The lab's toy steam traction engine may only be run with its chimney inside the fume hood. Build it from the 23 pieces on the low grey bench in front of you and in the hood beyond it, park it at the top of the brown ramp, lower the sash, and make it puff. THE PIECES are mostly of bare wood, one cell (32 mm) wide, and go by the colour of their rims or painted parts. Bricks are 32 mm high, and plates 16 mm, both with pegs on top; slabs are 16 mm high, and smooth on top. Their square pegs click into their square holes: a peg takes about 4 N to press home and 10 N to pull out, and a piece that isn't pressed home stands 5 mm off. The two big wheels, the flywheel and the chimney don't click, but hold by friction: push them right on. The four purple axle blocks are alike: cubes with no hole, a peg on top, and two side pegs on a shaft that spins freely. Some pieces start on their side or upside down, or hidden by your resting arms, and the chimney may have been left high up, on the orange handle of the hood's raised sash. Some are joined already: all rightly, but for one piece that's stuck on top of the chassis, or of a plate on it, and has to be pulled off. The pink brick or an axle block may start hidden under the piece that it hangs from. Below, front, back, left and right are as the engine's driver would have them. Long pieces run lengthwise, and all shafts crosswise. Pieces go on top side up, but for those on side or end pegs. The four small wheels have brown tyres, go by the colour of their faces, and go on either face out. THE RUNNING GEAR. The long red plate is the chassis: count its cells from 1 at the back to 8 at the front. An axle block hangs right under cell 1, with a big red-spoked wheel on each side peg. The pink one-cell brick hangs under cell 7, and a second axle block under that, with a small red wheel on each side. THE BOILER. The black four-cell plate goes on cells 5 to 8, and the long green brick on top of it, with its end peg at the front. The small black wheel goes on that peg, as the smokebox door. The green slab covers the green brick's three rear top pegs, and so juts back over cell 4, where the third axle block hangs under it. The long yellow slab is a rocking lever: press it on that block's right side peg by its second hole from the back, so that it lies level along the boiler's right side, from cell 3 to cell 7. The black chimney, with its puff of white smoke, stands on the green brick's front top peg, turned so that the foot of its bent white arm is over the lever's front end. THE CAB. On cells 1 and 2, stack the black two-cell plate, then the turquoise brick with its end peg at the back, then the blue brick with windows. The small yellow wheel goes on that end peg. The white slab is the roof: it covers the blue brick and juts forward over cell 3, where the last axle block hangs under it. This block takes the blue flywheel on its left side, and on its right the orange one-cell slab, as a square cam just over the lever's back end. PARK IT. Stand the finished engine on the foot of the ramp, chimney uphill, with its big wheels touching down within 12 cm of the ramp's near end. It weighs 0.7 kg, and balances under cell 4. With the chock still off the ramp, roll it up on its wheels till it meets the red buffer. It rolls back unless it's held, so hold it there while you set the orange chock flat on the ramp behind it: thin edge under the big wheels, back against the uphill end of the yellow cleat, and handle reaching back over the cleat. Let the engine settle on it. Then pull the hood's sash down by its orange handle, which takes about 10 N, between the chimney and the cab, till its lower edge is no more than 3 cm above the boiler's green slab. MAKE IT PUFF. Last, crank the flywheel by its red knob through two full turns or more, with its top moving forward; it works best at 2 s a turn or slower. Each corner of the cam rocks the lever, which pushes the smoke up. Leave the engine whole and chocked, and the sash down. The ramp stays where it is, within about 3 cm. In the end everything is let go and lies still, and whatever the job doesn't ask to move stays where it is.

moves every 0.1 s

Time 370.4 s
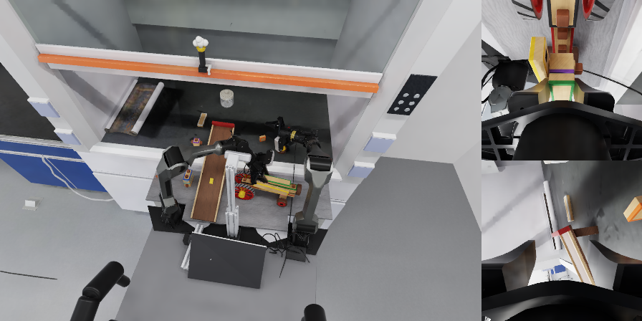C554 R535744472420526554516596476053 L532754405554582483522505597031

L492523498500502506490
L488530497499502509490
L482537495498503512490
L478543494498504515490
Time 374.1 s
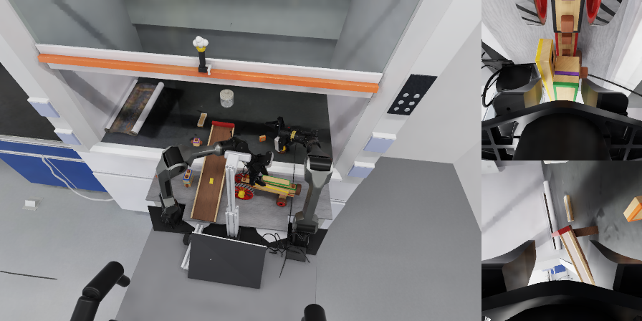C554 R535744472420526554516596476053 L530755404552583482524506597053

L505485504501499497500
L505484504501499497500
L505486504502498497500
L505488505502498496500
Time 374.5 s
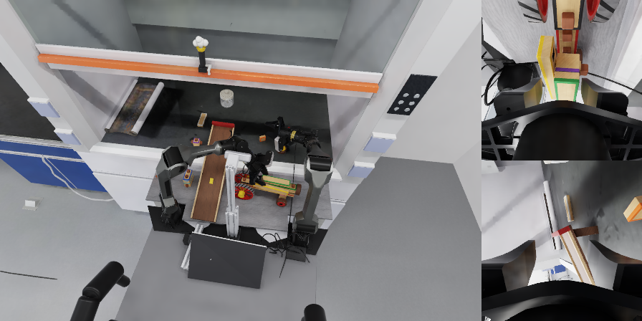C554 R535744472420526554515596476053 L530754403552583482524506597053

L506489505501498496500
L506489504501498496500
L506490504501498496500
L506491504501498497500
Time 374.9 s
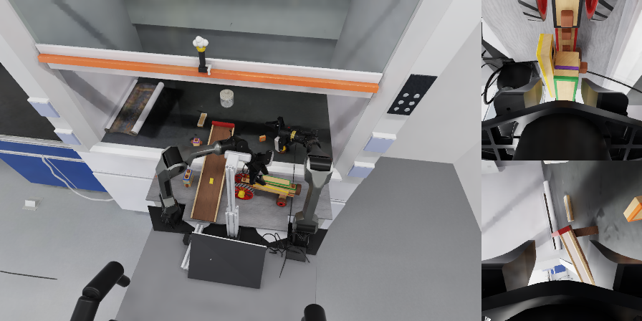C554 R535744472420526554515596476053 L530752404553583482524505597053

L505493504501498497500
L503495503
L502498502
hold
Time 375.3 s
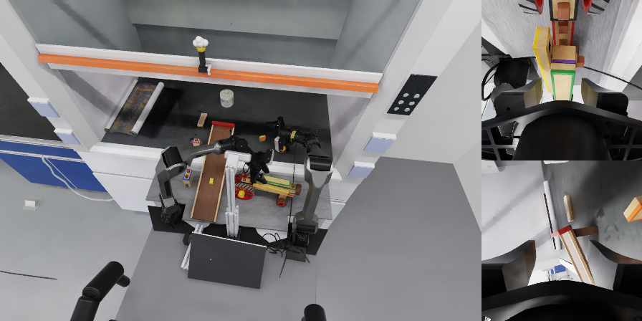C554 R535744472420526554515596476053 L531751404555582484523504597053

hold
hold
R503489508501507501460 L497492501
R506479515502515502460 L493484502
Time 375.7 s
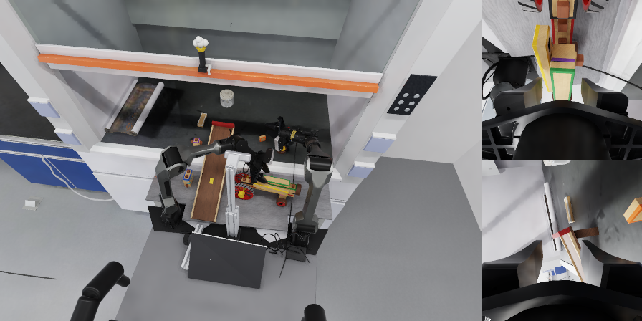C554 R536743473422526557514596476029 L531750405556581484522504597053

R511470520502522504461 L486475504
R513464519502524505481 L480471507500499502500
R514465515501522506500 L471479514500496503500
R514468511501521506500 L464488519499493503500
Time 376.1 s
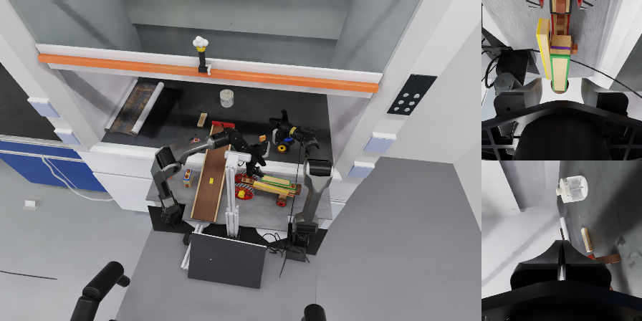C554 R540734479438522575503597475000 L526740408557581486519503598053

R511474507501517505500 L466497519499492503500
R512476504500516505500 L464504517498491504500
R513476502499516505500 L462508517498490504500
R512477500499514504500 L465509514498492504500
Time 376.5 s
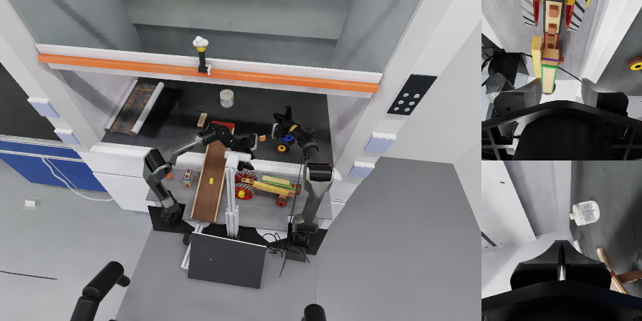C554 R545729481452520586491596473000 L514737414558581493507504600053

R514476498499515506500 L464510514498491504500
R516476495498517507500 L462512513497491505500
R518477491496519509500 L473512508497494504500
R519479488495520510500 L485512503498497504500
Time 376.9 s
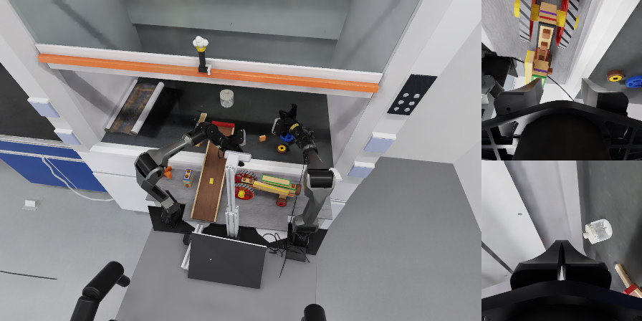C554 R552723480470520593476593472000 L504737419558581498497504600053

R519483485494519511500 L495511500498500504500
R517486482494518511500 L497511499498501504500
R515490479493516511500 L498511499498501503500
R513493476492515511500 L498511499498501503500
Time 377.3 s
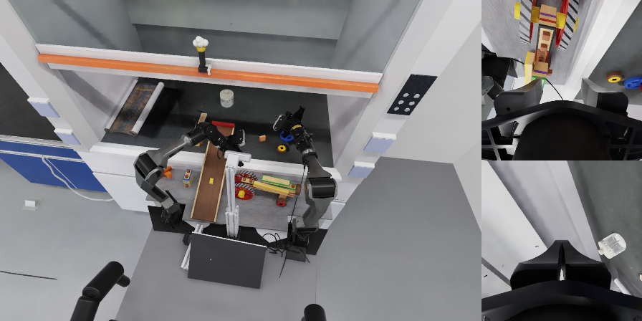C554 R559721474489526596455584471000 L503738419558582498497504600053

R510496473491513510500 L498510499498501503500
R508499472490512511500 L499508499498501503500
R506502470490511511500 L500506499
R504505468489510511500 L500504500
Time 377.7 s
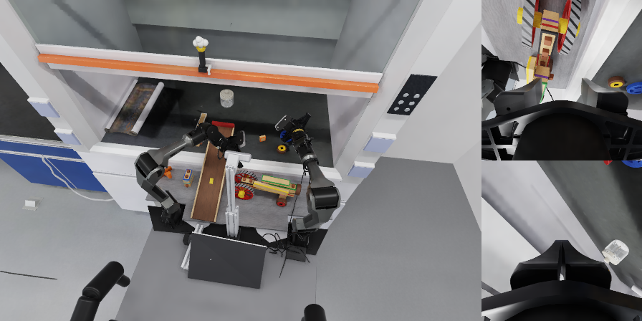C554 R563723464499539592435570470000 L503740418556583496497506600053

R500508466488509510500
R498510465488508510500
R496512464487507510500
R495513464487506509500
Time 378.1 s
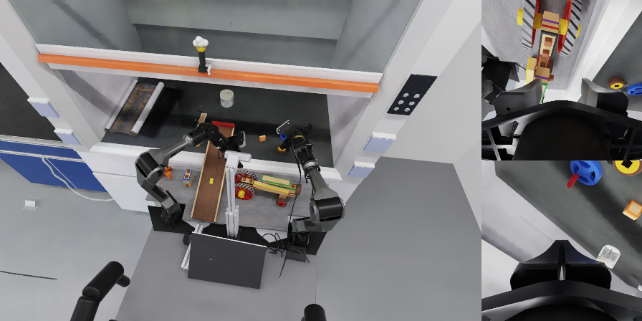C554 R562728450501555584420551468000 L503740418555583496497507600053

R496508476491503504500
R495509476491502504500
R494511473490501504500
R495510476491501503500
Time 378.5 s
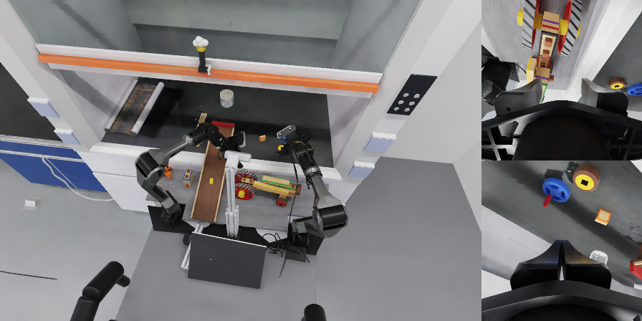C554 R559732439497565576413536465000 L503740418555583496497507600053

R494511475490500503500
R493512472489500503500
R494512473490500502500
R493513471489499502500
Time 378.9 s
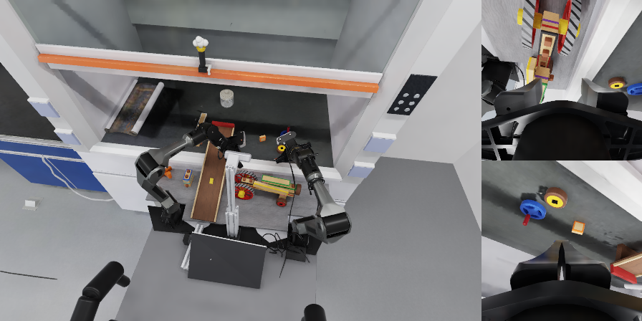C554 R555735428490574567410522463000 L503740418555583496497506600053

R492513470488499503500
R492513471488499502500
R492514469487498503500
R492515468487498502500
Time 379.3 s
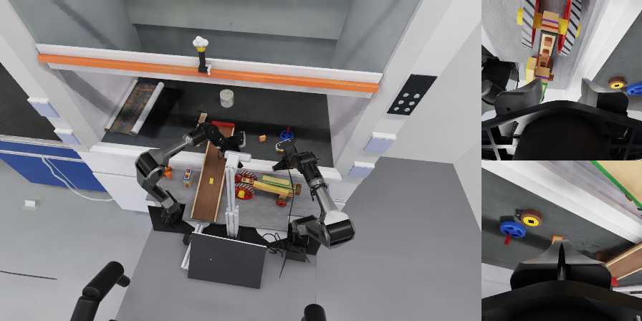C554 R550738416482581556409507460000 L503740418555583496497506600053

R493515469487497501500
R498512482491498498500
R500511486492498497500
R500512488493498497500
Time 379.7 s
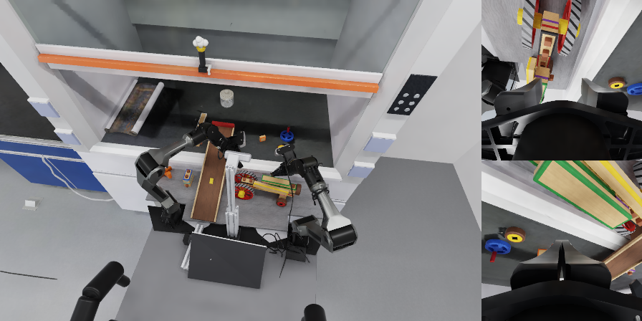C554 R547740408476584548409498458000 L503740418555583496497506600053

R500513487493498497500
R501513489493498497500
R503511493494498496500
R505512497496499495500
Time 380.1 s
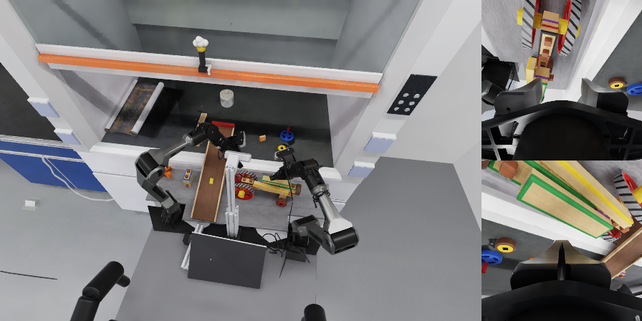C554 R545741403472586543410492457000 L503740418555583496497506600053

R506514500497499494500
R506516501497499494500
R506516503498499494500
R505515504499498494500
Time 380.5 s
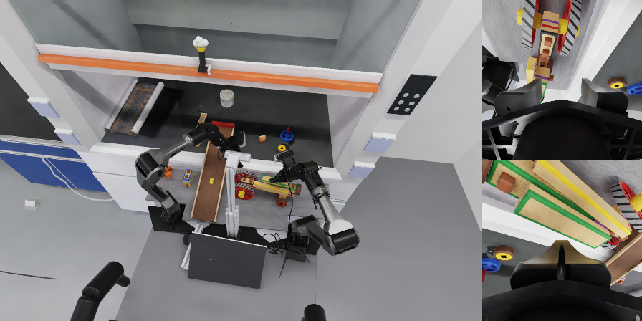C554 R545745401472587541410491457000 L503740418555583496497506600053

R505512505499498494500
R505509505499499494500
R505507506499499494500
R506506506499499494500
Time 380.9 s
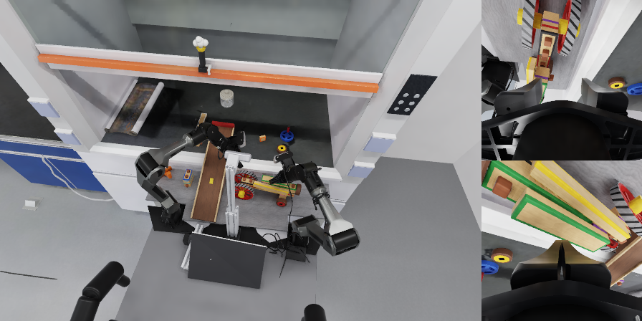C554 R544746401472587540410491457000 L503740418555583496497506600053

R507506506500499494500
R507506506500499494500
R506505506500499495500
R505504504500499496500
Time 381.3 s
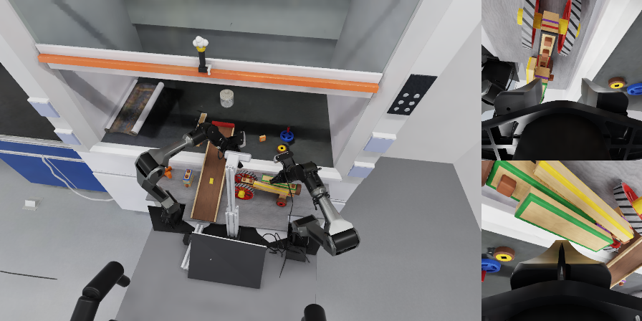C554 R545746402473587541410493457000 L503740418555583496497506600053

R503504503499499497500
R502503502
hold
hold
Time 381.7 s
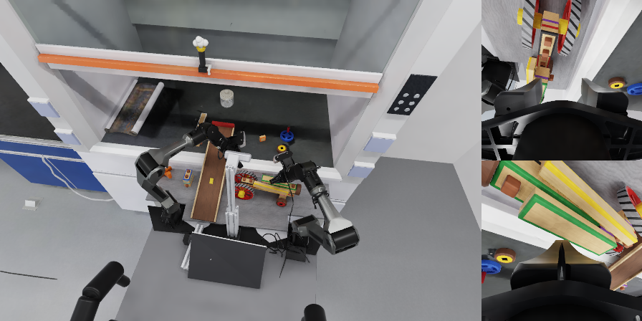C554 R546747402475588540411495456000 L503740418555583496497506600053

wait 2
R500503500
R499506501
R499509500
R499509500
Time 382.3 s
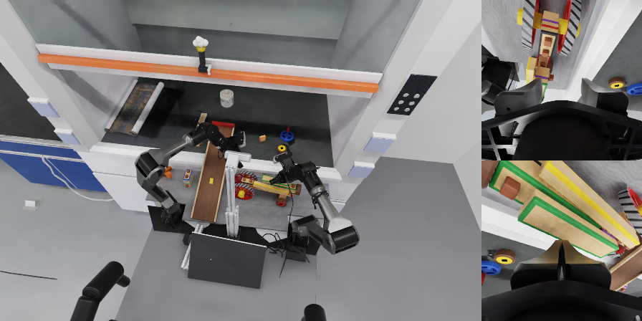C554 R546748403475588541410495456000 L503740418555583496497506600053

R500508499
R500506499
R501508497498500500500
R501510495497500499500
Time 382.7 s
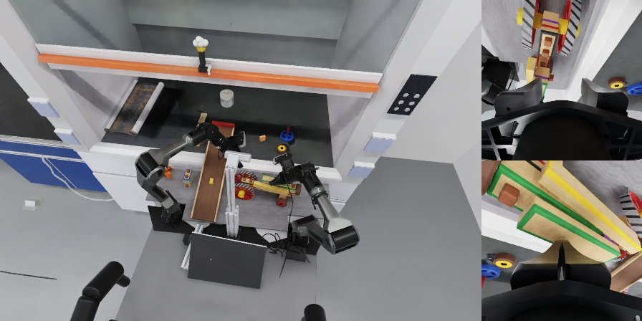C554 R546750402475588540411495456000 L503740418555583496497506600053

R502514492495499498500
R504518489492500497500
R506526483489500496500
R508533477485500495500
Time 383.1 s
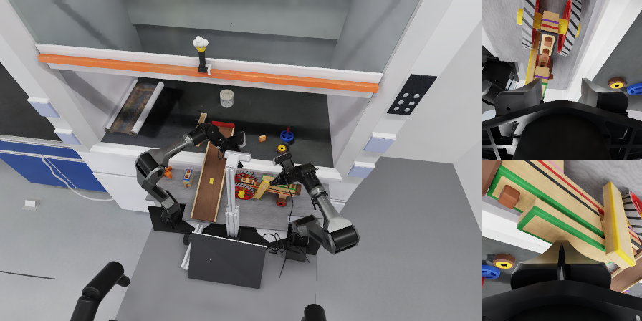C554 R546751402475588540411495456000 L503740418555583496497506600053

R510541471481499493500
R513548464477499491500
R512544465478499492500
R512541467479500492500
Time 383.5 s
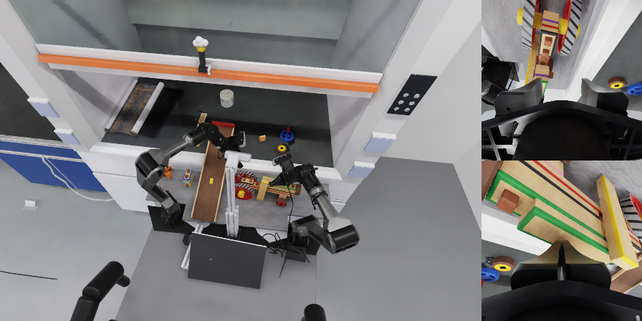C554 R546752402475588539411495455000 L503740418555583496497506600053

R512541467479499492500
R512541467479500492500
R509531476485500494500
R506521485491500497500
R504513490494500498500
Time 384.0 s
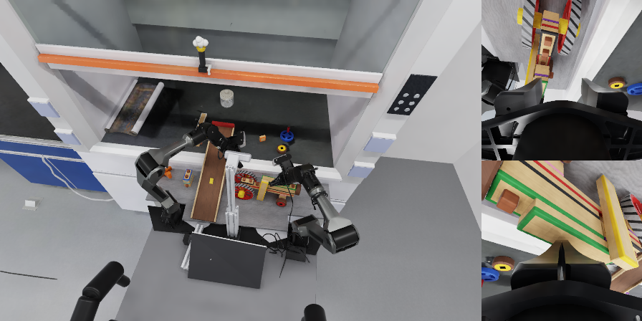C554 R546752402475588540411495455000 L503740418555583496497506600053

R501506495497500499500
R500504497499500500500
R500501499500500501500
R501502499
R500502498
R501502498
R500502498
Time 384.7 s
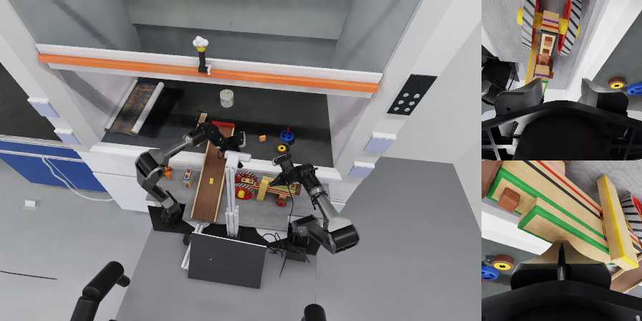C554 R546752403475588540411496455000 L503740418555583496497506600053

R500502498
R500502498
R500502498
R500502498
R500502498
R501502498
R501502498
